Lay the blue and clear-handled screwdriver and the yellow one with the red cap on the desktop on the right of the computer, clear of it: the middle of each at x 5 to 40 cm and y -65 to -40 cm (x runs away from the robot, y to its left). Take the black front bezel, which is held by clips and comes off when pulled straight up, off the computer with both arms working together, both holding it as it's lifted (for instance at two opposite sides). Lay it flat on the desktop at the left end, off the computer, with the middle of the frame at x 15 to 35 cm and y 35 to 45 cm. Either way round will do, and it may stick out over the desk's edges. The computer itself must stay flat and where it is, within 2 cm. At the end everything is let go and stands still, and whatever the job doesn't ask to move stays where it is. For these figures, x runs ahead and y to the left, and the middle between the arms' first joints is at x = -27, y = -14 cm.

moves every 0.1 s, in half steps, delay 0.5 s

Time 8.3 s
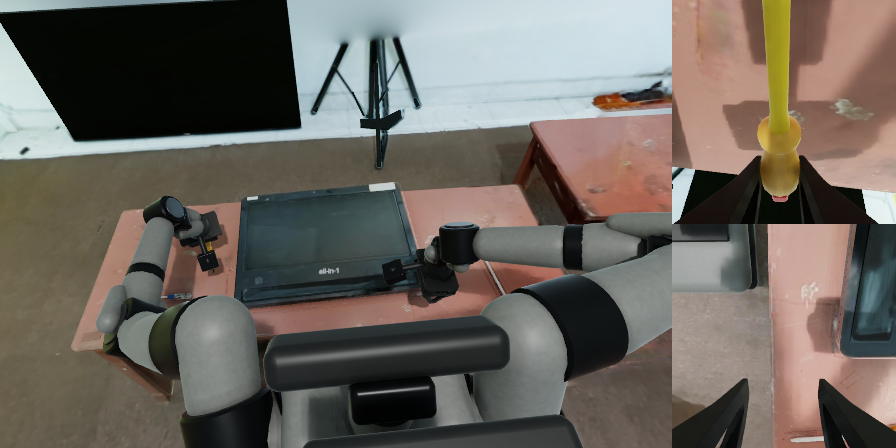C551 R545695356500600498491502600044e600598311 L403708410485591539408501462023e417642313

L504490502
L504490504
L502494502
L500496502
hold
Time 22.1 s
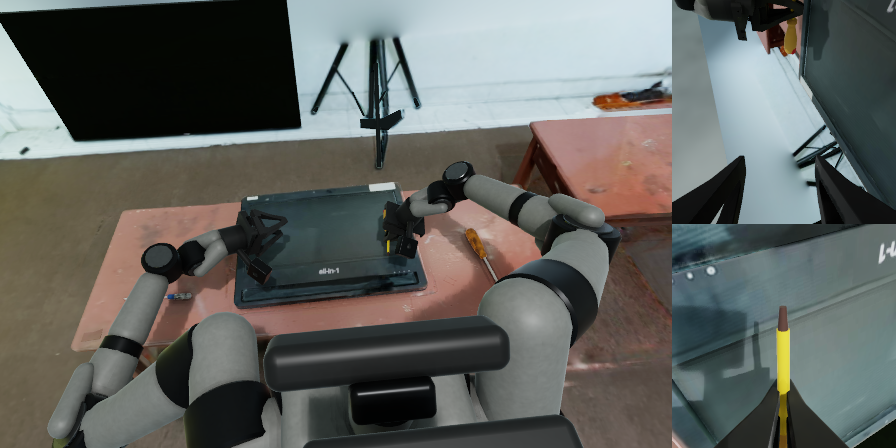C551 R536702400470595503406470514003e585618333 L465669385579531553465594498044e407654280

R506504499
hold
hold
hold
hold
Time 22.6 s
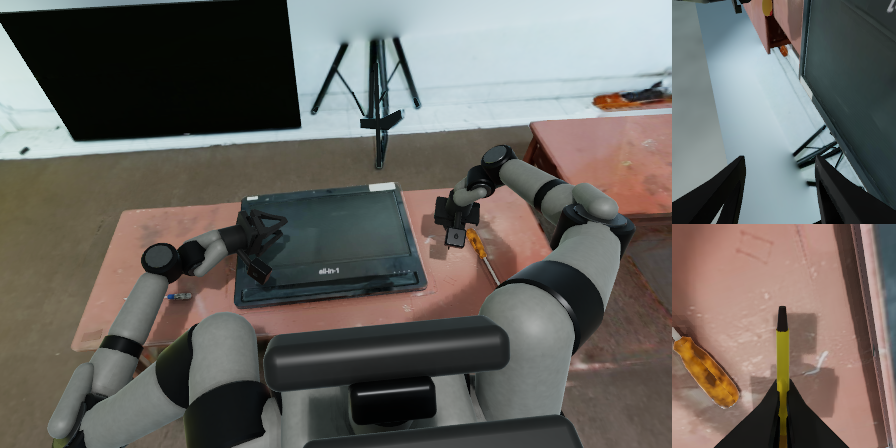C551 R567702402500600500403500525003e586613333 L465669385579531553465594498044e407654280

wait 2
L496504504498498502500e498498502
L482514516493490505500e498494502
L461534533487480513500e496492504
L435550548480468518500e496490504
L408562558474458524500e493486505
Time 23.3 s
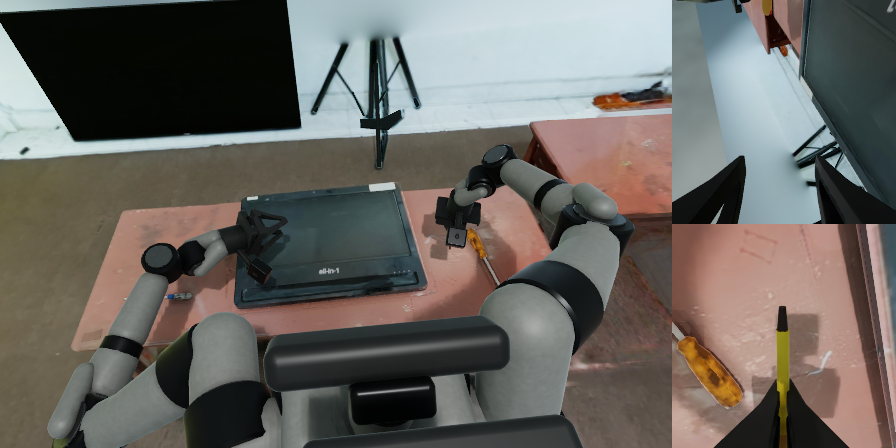C551 R566702402500600500403500525003e585613333 L465669385579531553465594498044e407654280

L391572554466452525500e491484507
L373582545459448526500e491482507
L359586529455446528500e491480507
L353584509451444528500e491478507
L351580486447444525500e491478505
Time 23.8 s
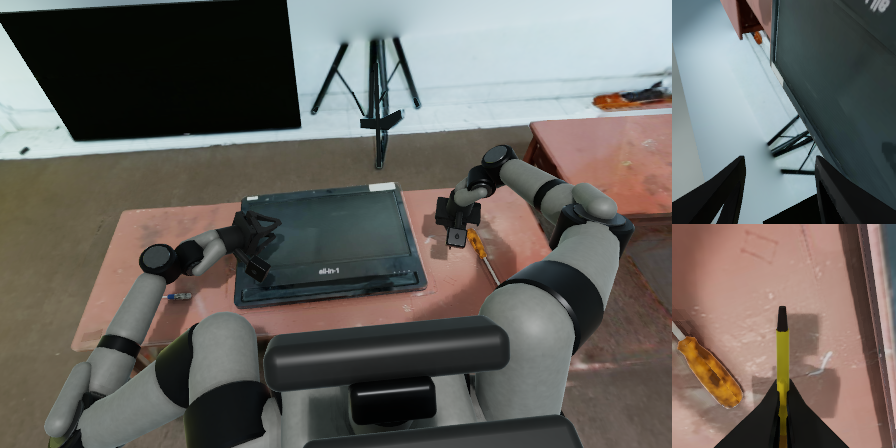C551 R567702402500600500403500525003e585613333 L456678391565547559456588479044e406652280

L355574465444444521500e491478507
L364564447444446517500e493480505
L379550437447450513500e493480505
L398538430451452510500e493482505
L416526432457456506500e494484503
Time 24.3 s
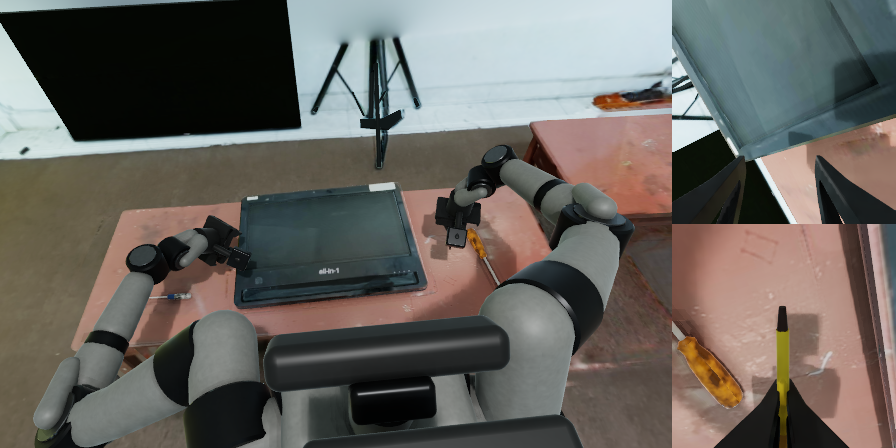C551 R567702402500600500403500525003e585613333 L424700395524582552459557429044e404648281

L435518440463464505500e496486504
L452512451472472503500e498490504
L471504471484480501500e498494502
L481500488494488501500e498496500
L484498497498492502500
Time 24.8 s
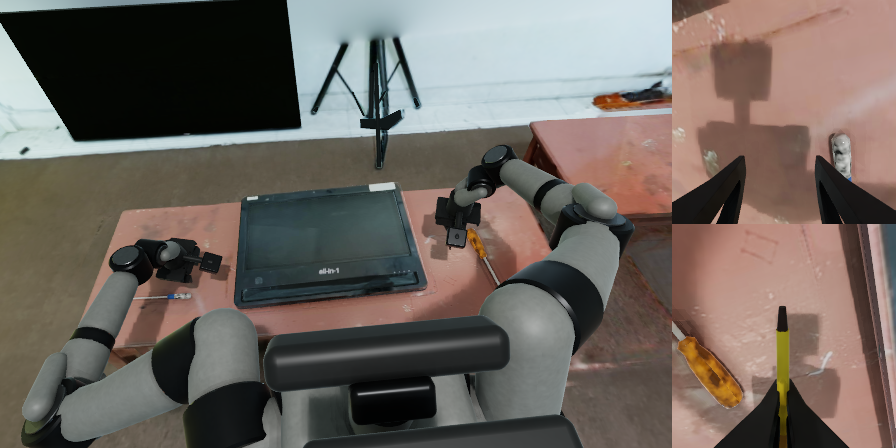C551 R567702402500600500403500524003e585613333 L398713378502599514490514401044e403644282

L486498499498492502500
L486498497498492502500
L488498499500494502500
L490500497500494502500
L492500499
